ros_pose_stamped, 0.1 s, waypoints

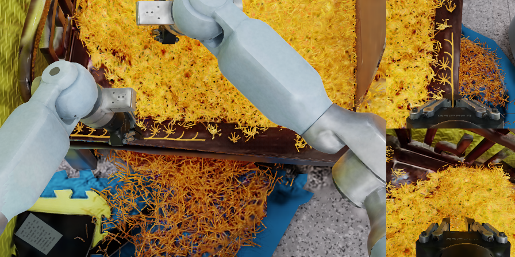R 693 42 142, 41 25 -88, 91 -13 38, 28. L 500 105 10, -7 -34 -94, -98 20 -1, 3. Camera 114 58 1286, 29 -5 -96, -17 -99 0
right_pose: {position: {x: 0.6934, y: 0.0417, z: 0.1418}, orientation: {x: 0.711, y: 0.658, z: 0.243, w: 0.046}}
right_gripper: {position: 0.0281}
left_pose: {position: {x: 0.4997, y: 0.1053, z: 0.0104}, orientation: {x: 0.621, y: -0.764, z: 0.112, w: 0.134}}
left_gripper: {position: 0.0034}

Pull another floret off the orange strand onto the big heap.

right_pose: {position: {x: 0.6684, y: 0.0419, z: 0.1302}, orientation: {x: 0.718, y: 0.651, z: 0.244, w: 0.006}}
right_gripper: {position: 0.0330}
left_pose: {position: {x: 0.5002, y: 0.1054, z: 0.0104}, orientation: {x: 0.623, y: -0.763, z: 0.109, w: 0.134}}
left_gripper: {position: 0.0000}
